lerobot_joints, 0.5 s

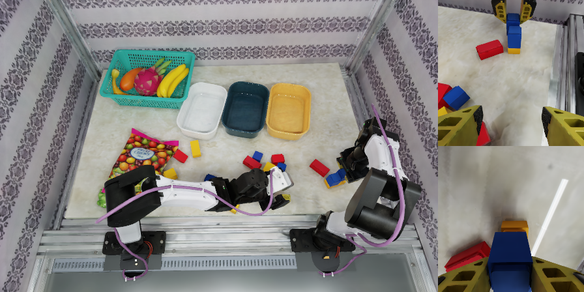R joints -26 80 52 -59 -1 48, 207 -405 69, 5 -2 -100, -96 -28 -4, 31. L joints -76 103 56 18 -2 -1, 137 -176 117, 26 -84 -48, -96 -29 -1, 51. Camera -164 10 939, 49 1 -87, -1 -100 -2
{"right_j1.pos": -25.8, "right_j2.pos": 80.1, "right_j3.pos": 51.5, "right_j4.pos": -58.6, "right_j5.pos": -0.7, "right_j6.pos": 47.7, "right_grip.pos": 33, "left_j1.pos": -75.6, "left_j2.pos": 102.6, "left_j3.pos": 55.8, "left_j4.pos": 17.8, "left_j5.pos": -1.6, "left_j6.pos": -1.2, "left_grip.pos": 55}

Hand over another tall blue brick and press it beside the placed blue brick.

{"right_j1.pos": -26.0, "right_j2.pos": 81.6, "right_j3.pos": 51.2, "right_j4.pos": -58.8, "right_j5.pos": -0.7, "right_j6.pos": 47.7, "right_grip.pos": 0, "left_j1.pos": -75.6, "left_j2.pos": 102.6, "left_j3.pos": 55.8, "left_j4.pos": 17.8, "left_j5.pos": -1.6, "left_j6.pos": -1.2, "left_grip.pos": 56}
